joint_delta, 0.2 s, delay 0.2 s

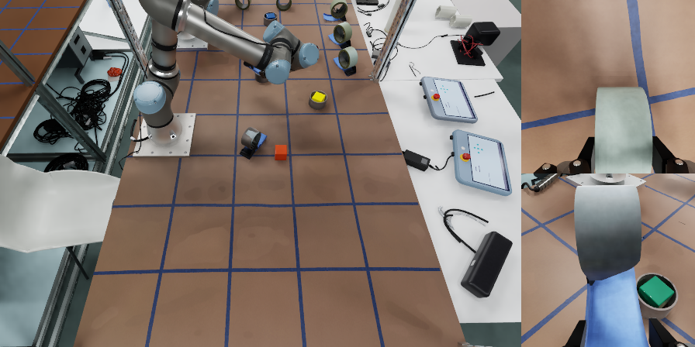R joints 84 -72 98 -79 -59 207, 451 -145 174, -47 58 -67, 73 68 9, 54. L joints -20 -90 -132 -46 77 -97, 310 682 92, 20 -5 -98, 21 98 0, 49. Camera 430 -1154 989, -1 50 -86, 100 0 -1

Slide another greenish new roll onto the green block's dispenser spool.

R500500500500500500460 L496505502494504497459
